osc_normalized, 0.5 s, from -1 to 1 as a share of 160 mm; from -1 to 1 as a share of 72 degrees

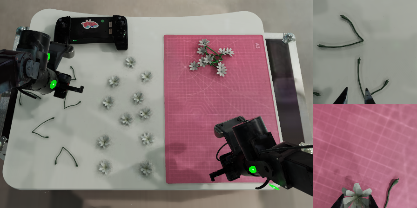R 216 -206 33, 26 11 -96, 36 -93 -1, 24. L 415 231 56, 32 -11 -94, -31 -95 0, 17. Camera 0 -4 845, 42 -2 -91, -2 -100 1

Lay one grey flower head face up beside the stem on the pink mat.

[-0.004, -0.030, -0.111, 0.003, -0.001, 0.005, 0.58, 0.000, 0.000, 0.000, 0.000, 0.000, 0.000, 0.61]
